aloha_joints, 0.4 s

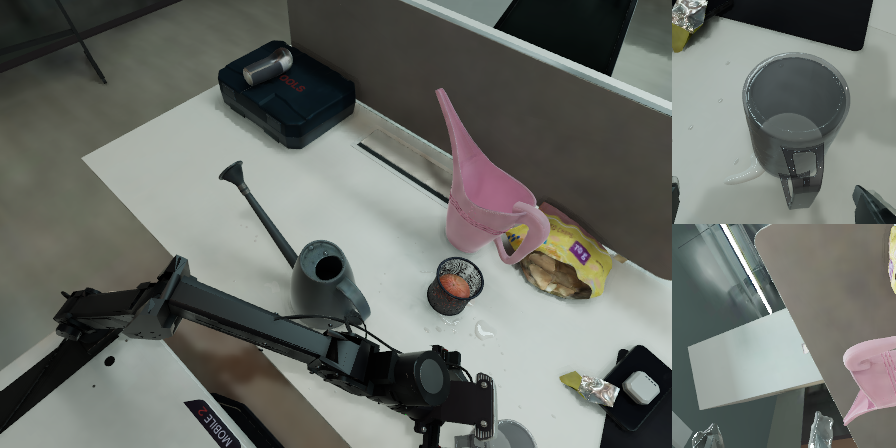R joints -41 88 17 89 -42 128, 335 -437 209, 98 4 18, 15 44 -89, 41. L joints -64 144 129 -19 -2 2, 318 -309 108, 37 -73 -58, -89 -46 0, 87. Camera 134 -194 732, 43 36 -83, 66 -75 1
[-1.111, 2.507, 2.246, -0.325, -0.027, 0.042, 0.99, -0.718, 1.530, 0.299, 1.545, -0.734, 2.235, 0.46]

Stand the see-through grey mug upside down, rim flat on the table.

[-1.113, 2.353, 2.105, -0.315, -0.023, 0.043, 1.00, -0.718, 1.530, 0.299, 1.545, -0.734, 2.235, 0.46]
